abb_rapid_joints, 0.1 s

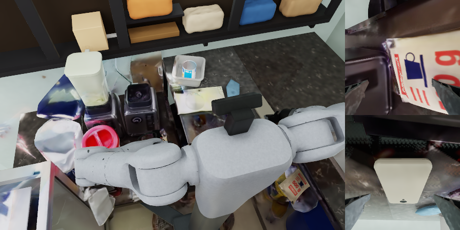R joints -67 26 9 -133 -90 12 15, 278 -382 291, 68 3 -73, -4 100 0, 81. L joints 47 -44 12 -95 -3 44 7, 390 154 81, 63 -8 -78, -77 10 -63, 82. Camera -216 222 1168, 56 -15 -81, -25 -97 0
T_ROB_R: MoveAbsJ [-67.4,26.5,9.5,-132.7,-90.3,12.2,15.2], vmax, fine, tool0;
T_ROB_R: g_MoveTo 81.2;
T_ROB_L: MoveAbsJ [47.3,-43.8,11.6,-95.3,-2.8,44.0,7.1], vmax, fine, tool0;
T_ROB_L: g_MoveTo 82.0;

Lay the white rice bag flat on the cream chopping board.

T_ROB_R: g_MoveTo 82.6;
T_ROB_L: MoveAbsJ [48.6,-42.6,12.1,-97.2,-2.8,45.0,7.7], vmax, fine, tool0;
T_ROB_L: g_MoveTo 82.6;
